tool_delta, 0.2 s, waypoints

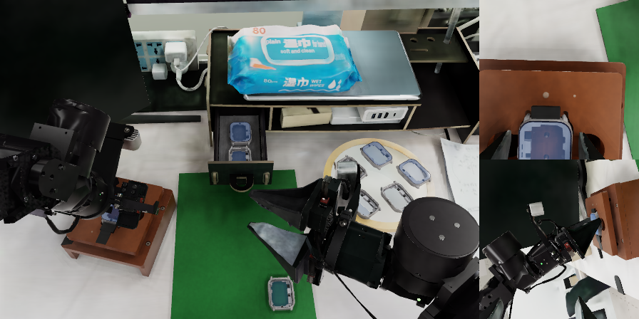R 21 420 233, -88 13 47, 2 97 -23, 48. L -184 529 308, 8 92 39, 97 2 -24, 48. Camera 604, 0 80 60, 100 0 0

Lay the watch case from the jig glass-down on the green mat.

R500500500500500500499 L502500499500501500501
